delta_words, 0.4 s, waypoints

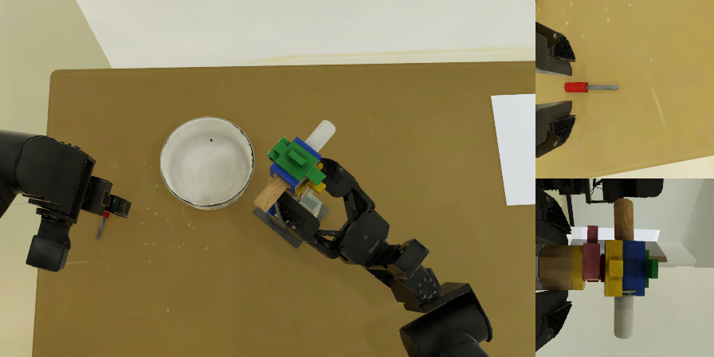R 36 957 268, -75 -26 61, 63 -1 77, 47. L -284 1130 268, 2 100 9, -96 0 26, 30. Camera 1156, 0 96 27, 100 0 0

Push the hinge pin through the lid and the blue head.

R right 0 tipaway 0 close 45 L right 1 down 8 tipaway 0 close 1
